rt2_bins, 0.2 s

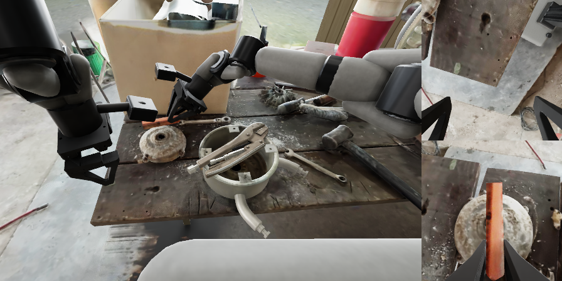R 494 164 98, -24 68 -69, 95 30 -4, 16. L 296 251 157, -1 0 -100, -90 -44 1, 82. Base. Camera 63 61 452, 70 0 -72, 0 -100 0

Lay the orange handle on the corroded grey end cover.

0 128 128 128 128 128 128 255 123 138 129 127 129 125 20 128 128 128
